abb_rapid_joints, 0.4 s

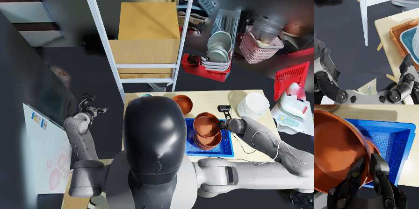R joints -72 26 45 -119 22 5 25, 320 -439 204, 38 12 -92, 3 -99 -12, 10. L joints 83 -85 -116 -118 61 -34 -70, 457 339 253, 78 -23 -58, -28 -96 -1, 121. Camera -43 -7 1246, 45 -3 -89, -3 -100 2
T_ROB_R: MoveAbsJ [-71.9,26.1,45.2,-119.1,22.2,5.4,24.9], vmax, fine, tool0;
T_ROB_R: g_MoveTo 10.2;
T_ROB_L: MoveAbsJ [82.6,-84.6,-116.2,-117.6,60.8,-34.2,-70.2], vmax, fine, tool0;
T_ROB_L: g_MoveTo 120.6;

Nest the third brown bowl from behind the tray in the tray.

T_ROB_R: MoveAbsJ [-69.8,32.0,34.1,-120.3,20.2,-0.6,18.1], vmax, fine, tool0;
T_ROB_R: g_MoveTo 0.0;
